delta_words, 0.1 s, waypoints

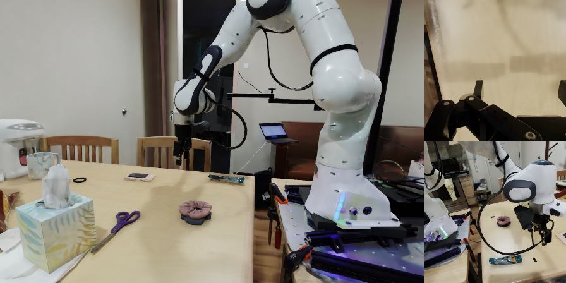R -123 303 942, -3 100 2, -25 1 -97, 88. Camera 387, 0 22 98, 100 -2 0

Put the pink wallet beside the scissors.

R left 78 down 5 away 3 tipnear 1 cw 1 tipright 2 open 1
